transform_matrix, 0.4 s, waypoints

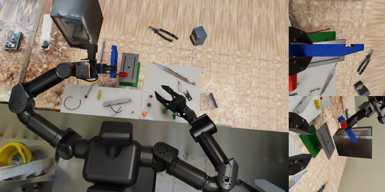R 380 -186 210, 62 72 -31, 76 -65 2, 47. L 481 97 219, 43 -43 -80, -11 -90 42, 26. Camera -20 -146 1445, 28 3 -96, 13 -99 0
right matrix: 0.191 0.762 0.619 0.380 0.247 -0.648 0.721 -0.186 0.950 0.015 -0.312 0.210; gripper: 0.047
left matrix: 0.896 -0.115 0.429 0.481 0.089 -0.900 -0.427 0.097 0.435 0.420 -0.796 0.219; gripper: 0.026

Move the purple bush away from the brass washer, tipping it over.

right matrix: -0.090 0.947 0.308 0.361 0.381 -0.253 0.889 -0.185 0.920 0.197 -0.338 0.152
left matrix: 0.969 -0.075 0.237 0.404 -0.023 -0.977 -0.214 0.226 0.248 0.202 -0.948 0.179; gripper: 0.000
